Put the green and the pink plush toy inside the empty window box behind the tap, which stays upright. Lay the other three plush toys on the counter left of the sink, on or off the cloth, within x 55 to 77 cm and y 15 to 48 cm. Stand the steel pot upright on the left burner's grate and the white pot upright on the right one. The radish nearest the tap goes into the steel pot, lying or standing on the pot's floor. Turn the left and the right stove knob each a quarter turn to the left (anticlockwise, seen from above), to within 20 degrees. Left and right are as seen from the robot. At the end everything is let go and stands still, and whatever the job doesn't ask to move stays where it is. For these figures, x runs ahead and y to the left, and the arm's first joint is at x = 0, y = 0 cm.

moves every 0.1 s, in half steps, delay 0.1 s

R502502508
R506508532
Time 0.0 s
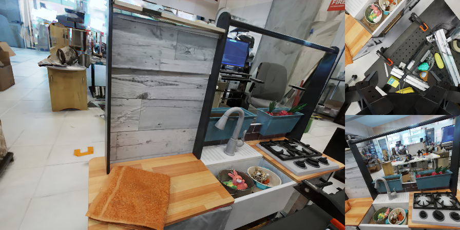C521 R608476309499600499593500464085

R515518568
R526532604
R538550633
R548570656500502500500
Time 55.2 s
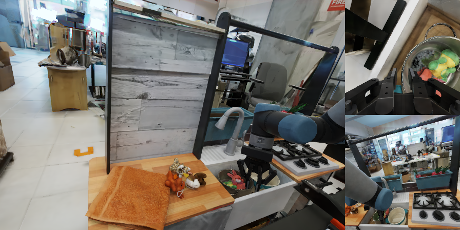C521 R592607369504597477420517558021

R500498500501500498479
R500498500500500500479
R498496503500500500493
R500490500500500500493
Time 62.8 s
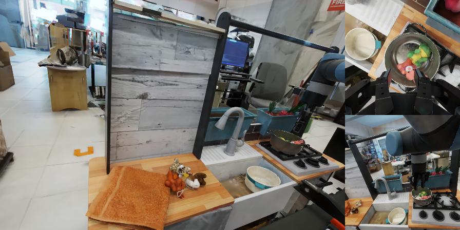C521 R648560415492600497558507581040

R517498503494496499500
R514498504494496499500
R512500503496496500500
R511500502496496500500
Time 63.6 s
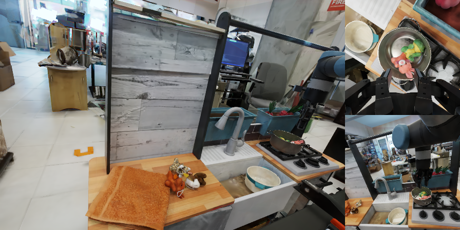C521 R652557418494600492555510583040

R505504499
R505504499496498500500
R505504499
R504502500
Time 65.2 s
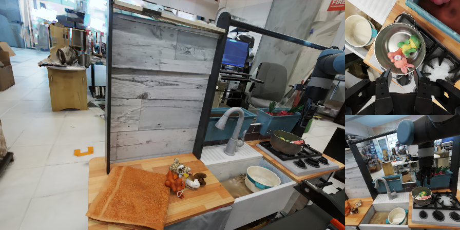C521 R656556420496599488552512584040

R500506496
R500506496
R500506496
R499504497
hold
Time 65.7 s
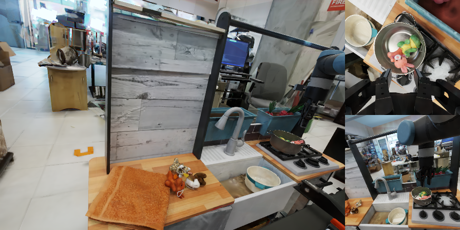C521 R656556420496599488552512584040

hold
R497548493500494500500
R490634478500486500500
R486666468500482500500
R487608478500488500500
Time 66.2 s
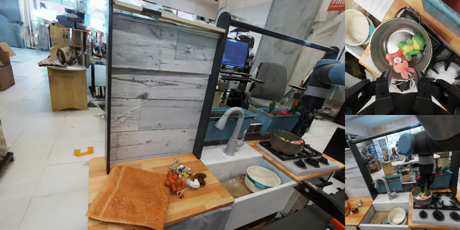C521 R655575416497599487547513587040

R494532494
hold
hold
hold
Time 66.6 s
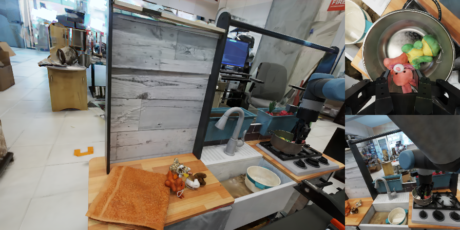C521 R654579415497599487545513588040

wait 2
R499500502500500500460
R499500502500500500460
R500500500500500500460
R498500499500500500472
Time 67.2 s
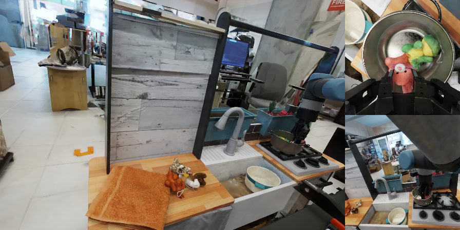C521 R654579415497599487545513588026

R500500500500500500474
R500498500500500500475
R500500500500500500475
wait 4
R501474503
R501450505
R494414510502504501490
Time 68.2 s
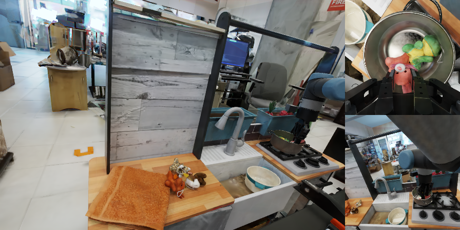C521 R654576415497599487545513588025

R486398515505510503490
R467392515511522509490
R454400514514530511490
R443406512517536515490
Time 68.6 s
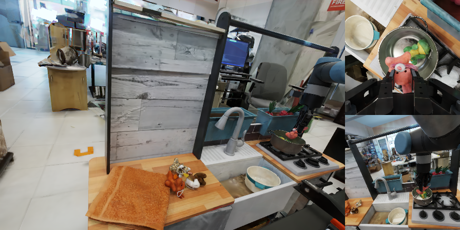C521 R649559417491599492554511583024

R442408514517536515490
R451422512513530513490
R460436508511524509490
R478462505507512504490
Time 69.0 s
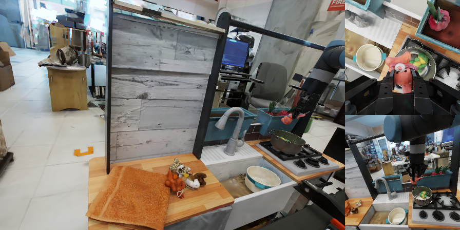C521 R640546419483598502569510572024

R491478504503504502490
R498490503
R499492502
R499494502
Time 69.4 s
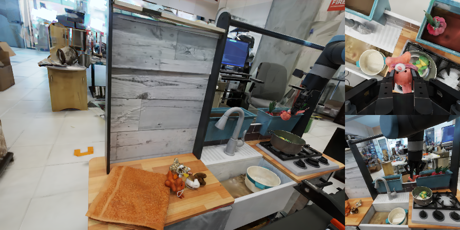C521 R639544419482598504570510571024

R499494502
R499496502
R500496500
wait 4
R486498503502504501490
R449498511504510500490
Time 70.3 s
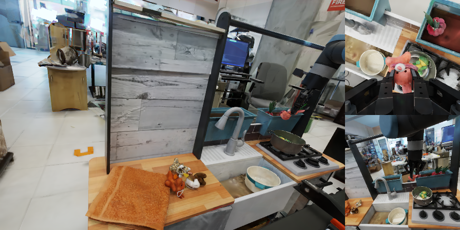C521 R638544420482598504570510570024

R396496521510518503490
R346494523513524506490
R313492520514528508490
R296490509514530511490
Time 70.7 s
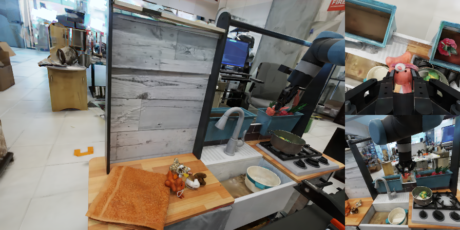C521 R614543423480597514579507561024

R296486498512530514490
R312488486511528516490
R349488483507522516490
R403492486505514510490
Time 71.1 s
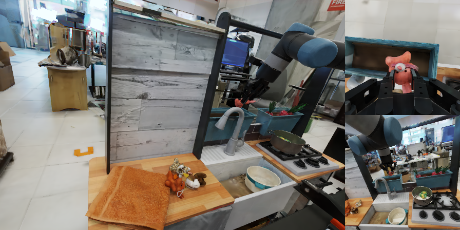C521 R580540422475594525588511547024

R458496493501506505490
R489500498
hold
hold
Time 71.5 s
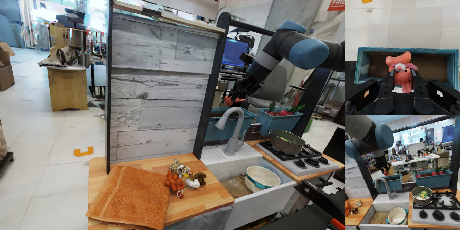C521 R574540421473593526589513545024

hold
R499534502
R495592501
R494618499
R496582495
R498532496
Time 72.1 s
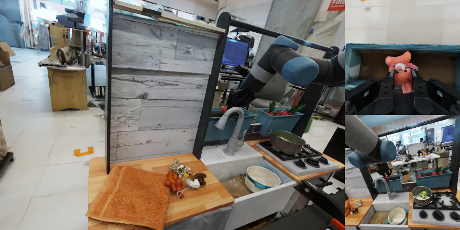C521 R573554422473593527589513544024

R498510496
R498510496
R499510497
R499508497
R499506497
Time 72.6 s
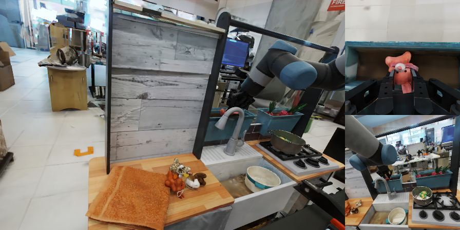C521 R573555421473593526589513544024

R499504497
hold
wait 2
R500500500500500500514
R500500500500500500512
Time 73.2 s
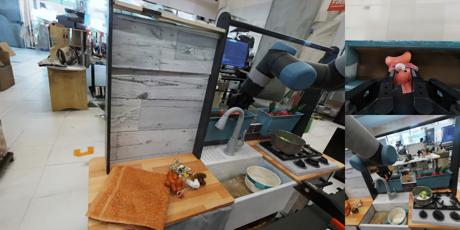C521 R573555421473593526589513544024

R500500500500500500512
R500500500500500500506
R504474498
R506448494
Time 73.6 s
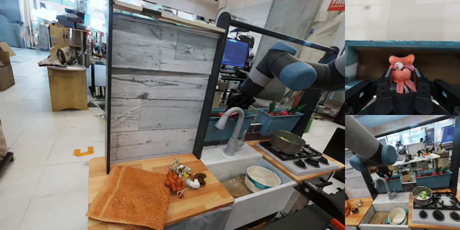C521 R573555421473593526589513544036

R527416486500500500516
R547402480500500500516
R556414480500500500516
R549436485
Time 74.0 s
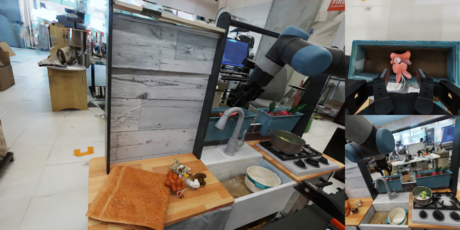C521 R579540418473593526589513544052

R527466493
R513480498
R504490500
R504490500
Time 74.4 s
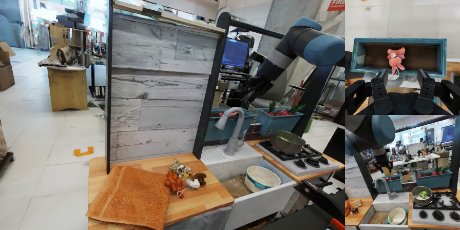C521 R583537417473593525589513544052

R502490501
R502490501
R502492501
R502494501
hold
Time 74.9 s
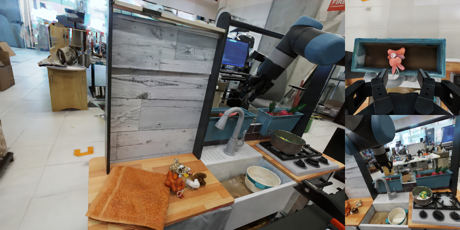C521 R583536417473593526589513544052

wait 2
R539516509501506494500
R631558523501520482500
R743606531499538467500
R690588519498532476500
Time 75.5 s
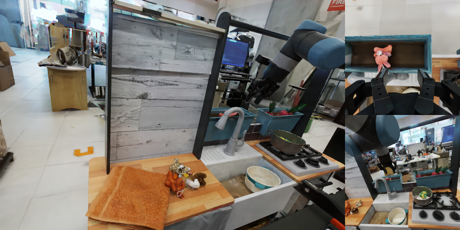C521 R603544420485595529594504535052

R709592503496536472500
R712590486497536470500
R721592479495536469500
R604550483497516486500
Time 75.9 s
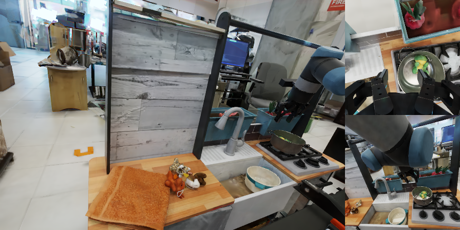C521 R643559420510596528598486513052

R526522492
R498512496
R500512496
R499512497
